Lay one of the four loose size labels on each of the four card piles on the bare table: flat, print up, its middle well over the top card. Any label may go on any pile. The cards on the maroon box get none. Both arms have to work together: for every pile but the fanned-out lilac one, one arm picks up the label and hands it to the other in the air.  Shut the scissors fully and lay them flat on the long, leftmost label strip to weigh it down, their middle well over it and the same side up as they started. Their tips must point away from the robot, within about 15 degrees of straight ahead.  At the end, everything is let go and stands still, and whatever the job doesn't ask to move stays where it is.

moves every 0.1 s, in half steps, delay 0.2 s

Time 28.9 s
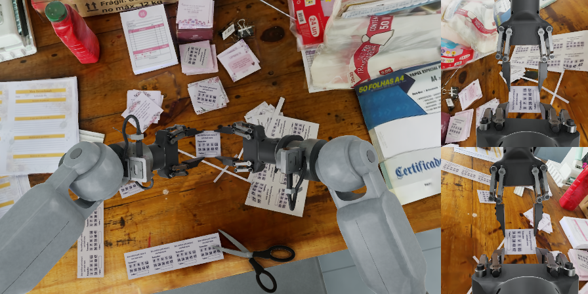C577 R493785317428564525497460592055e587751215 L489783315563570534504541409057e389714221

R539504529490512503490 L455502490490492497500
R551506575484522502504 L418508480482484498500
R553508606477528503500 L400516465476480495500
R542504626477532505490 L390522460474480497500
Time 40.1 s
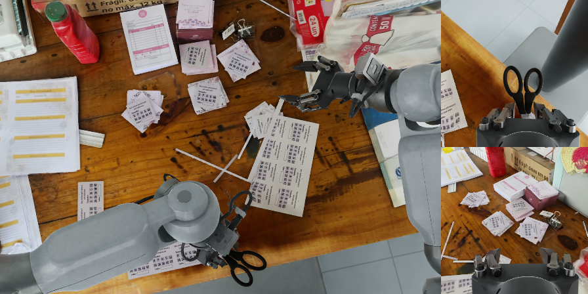C577 R530773347436571530543500590069e596746238 L496791259527593477436500423033e398714238

L374484520502532500490e441420476
L368490524502532502490
L366496521500528502490
L366500521500528502490
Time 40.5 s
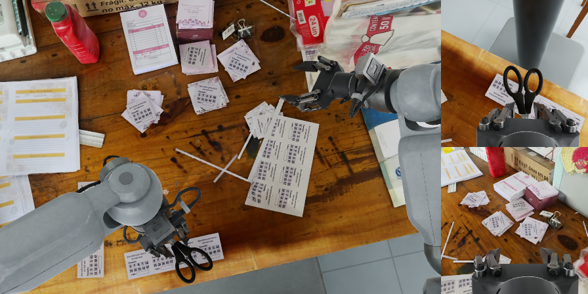C577 R530773347436571530543500590069e596746238 L470788262521594472419501442033e386700231

L366506521500528502490
L368510524500528502490e477452477
L389514520500524502490e483456488
L409516517502518502490
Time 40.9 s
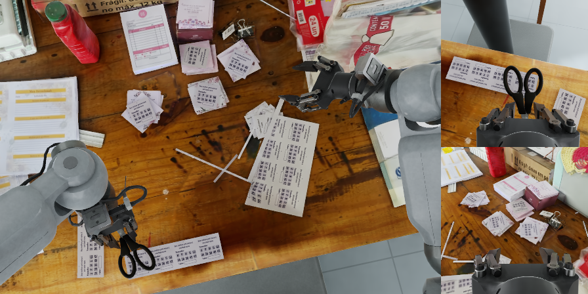C577 R530773347436571530543500590069e596746238 L443790266514593467407501462033e380692224

L442518509500512500490
L465518506500508500490
L485512504e501486510
L496504501e500484512
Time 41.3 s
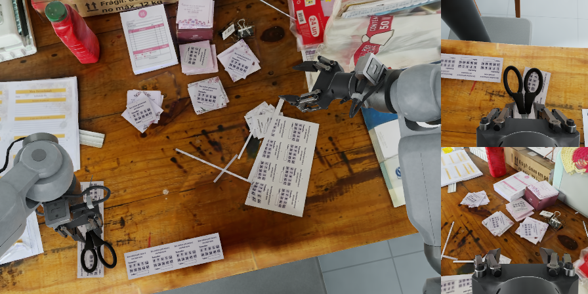C577 R530773347436571530543500590069e596746238 L430793268510594467404501473033e378688223

L495496505
L499498504
L499498504
L499498504
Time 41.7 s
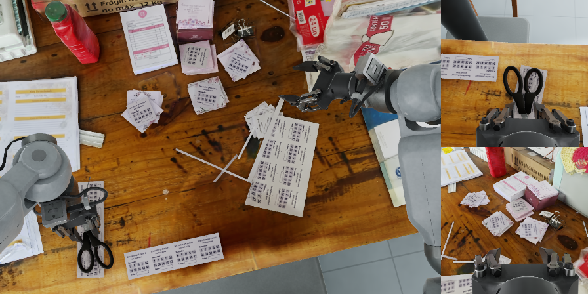C577 R530773347436571530543500590069e596746238 L430794268510594466404501473033e378686224

hold
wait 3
L501508504
L501516508
L501518504
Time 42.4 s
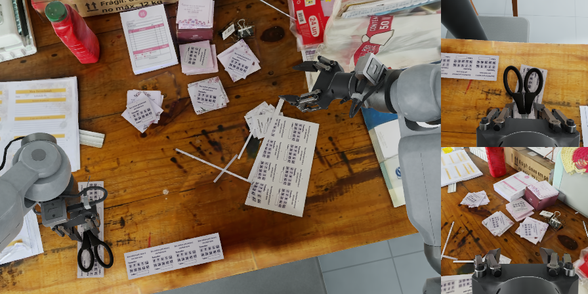C577 R530773347436571530543500590069e596746238 L430794268510594467404501473033e378686225

L500518502e504490519
L500514500e504484519
L494508499
L496504498500498502522
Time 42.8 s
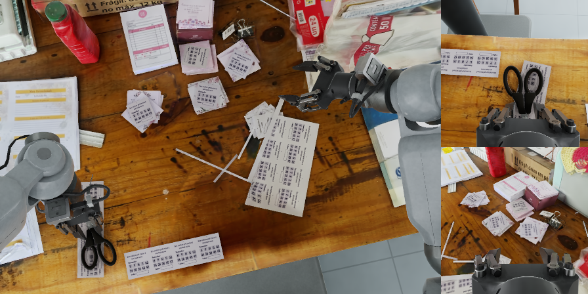C577 R530773347436571530543500590069e596746238 L430797269511594466404501473033e379686227

L498504498500498502522
L500502498500500500519
L500502498500500500506e500484512
L500488498e499474510
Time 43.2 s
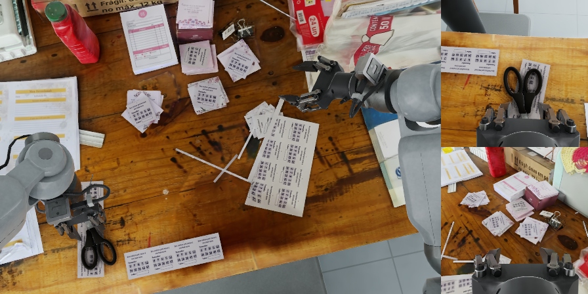C577 R530773347436571530543500590069e596746238 L430798269510594467404501472053e379684228

L498472498
L509446495
L513426492
L517424494
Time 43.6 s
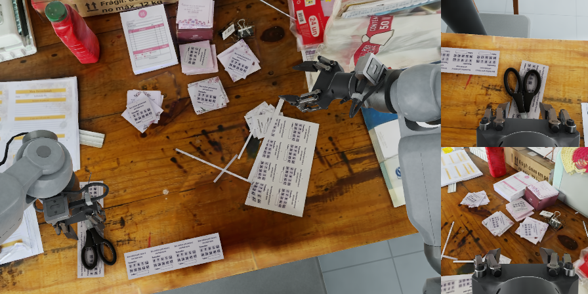C577 R530773347436571530543500590069e596746238 L430792269510594466404500472054e378681228

L519432494
L517452494e498460502
L513466496e499460508
L507484493
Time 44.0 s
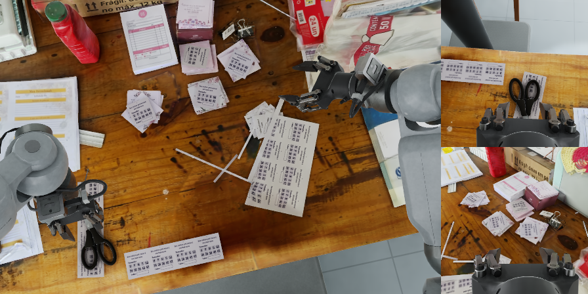C577 R530773347436571530543500590069e596746238 L432778268510594467404500472054e377674226

L505496495
L505500495
L504500497
L504500497
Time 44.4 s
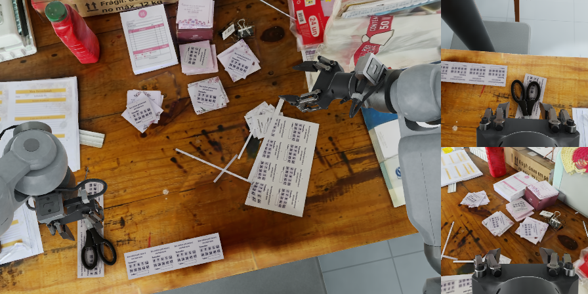C577 R530773347436571530543500590069e596746238 L432777268510594467404500472054e376671226

L504500497
L504500497
hold
hold
hold
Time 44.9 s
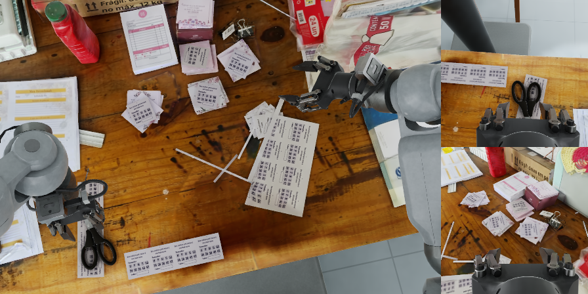C577 R530773347436571530543500590069e596746238 L433777268510594467404500472054e376671226

hold
hold
hold
hold
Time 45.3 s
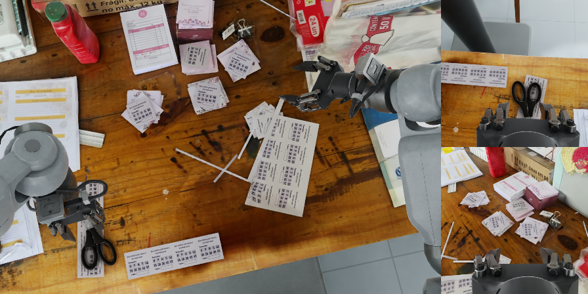C577 R530773347436571530543500590069e596746238 L433777268510594467404500472054e376671226

hold
hold
hold
hold
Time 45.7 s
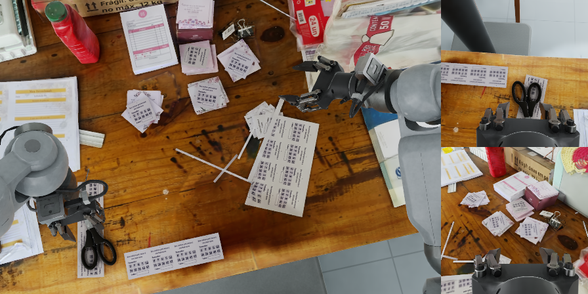C577 R530773347436571530543500590069e596746238 L433777268510594467404500472054e376671226

hold
hold
hold
hold
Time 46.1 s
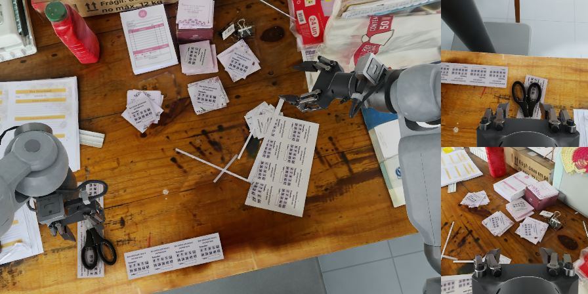C577 R530773347436571530543500590069e596746238 L433777268510594467404500472054e376671226

done
